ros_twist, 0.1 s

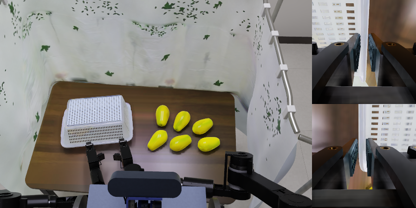R 463 145 69, 80 24 -55, 54 9 83, 12. L 442 296 69, 78 32 -54, -54 -9 -84, 12. Camera -182 -27 1434, 53 1 -85, 2 -100 0

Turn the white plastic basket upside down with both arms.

right_twist: {linear: {x: -0.018, y: -0.004, z: -0.098}, angular: {x: 0.00, y: 0.00, z: 0.00}}
right_gripper: {position: 0.000}
left_twist: {linear: {x: -0.012, y: 0.000, z: -0.108}, angular: {x: 0.00, y: 0.00, z: 0.00}}
left_gripper: {position: 0.000}
